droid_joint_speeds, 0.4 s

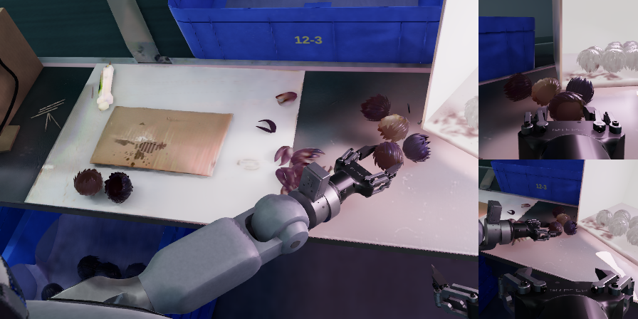R joints -121 72 71 135 20 -32 -38, 299 -336 154, 78 24 -58, 28 -96 -1, 102. L joints 46 -88 23 -68 -21 9 -8, 566 -237 25, 71 -63 -31, -67 -75 0, 58. Camera -5 -186 858, 54 25 -81, 15 -97 -20

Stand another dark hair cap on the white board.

[0.00, 0.00, 0.00, 0.00, 0.00, 0.00, 0.00, 0.00, -0.15, 0.41, 0.16, -0.46, -0.06, 0.18, 0.22, 0.82]
